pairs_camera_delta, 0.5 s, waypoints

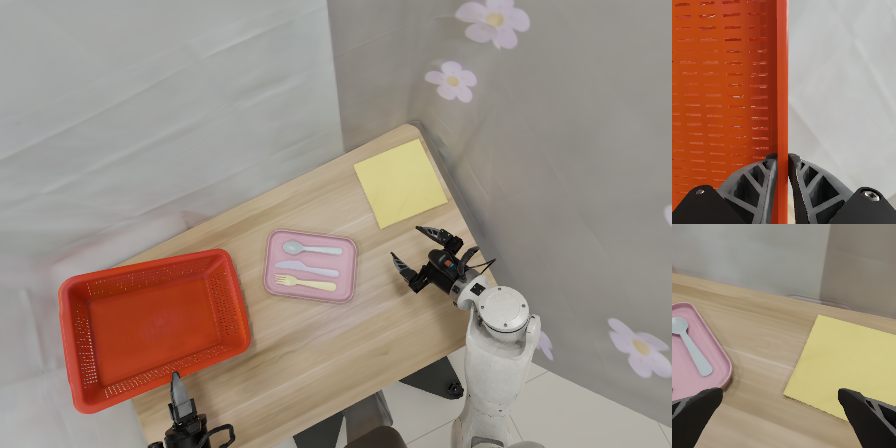R 164 47 766, -56 -48 68, 70 -71 8, 82. L -332 323 698, -30 -94 14, 57 -29 -77, 6. Camera 906, 0 -13 -99

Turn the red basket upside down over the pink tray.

R: position x=+0 y=+0 z=+0 grip=+1 | L: position x=+38 y=-18 z=-20 rotation rx=-8.5 ry=-35.8 rz=+8.9 grip=-6
